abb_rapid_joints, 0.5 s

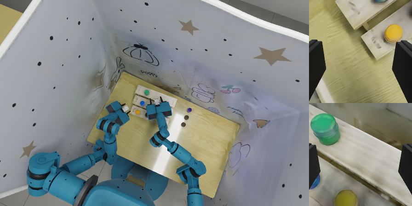R joints 145 -107 23 75 14 -71 -137, 571 85 248, 62 43 -66, 57 -82 -1, 61. L joints 54 114 89 111 -159 115 41, 444 241 228, 49 -9 -87, -52 -83 -21, 49. Camera 326 -16 1416, 19 8 -98, 40 -92 0
T_ROB_R: MoveAbsJ [144.9,-107.0,23.0,75.0,14.3,-71.3,-136.9], vmax, fine, tool0;
T_ROB_R: g_MoveTo 60.5;
T_ROB_L: MoveAbsJ [54.1,114.1,89.0,110.6,-158.8,115.5,41.4], vmax, fine, tool0;
T_ROB_L: g_MoveTo 49.4;

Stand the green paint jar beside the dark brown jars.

T_ROB_R: MoveAbsJ [148.9,-110.7,18.1,67.0,18.1,-64.2,-136.1], vmax, fine, tool0;
T_ROB_R: g_MoveTo 59.5;
T_ROB_L: MoveAbsJ [53.8,114.0,88.9,110.6,-158.9,115.4,41.4], vmax, fine, tool0;
T_ROB_L: g_MoveTo 49.8;
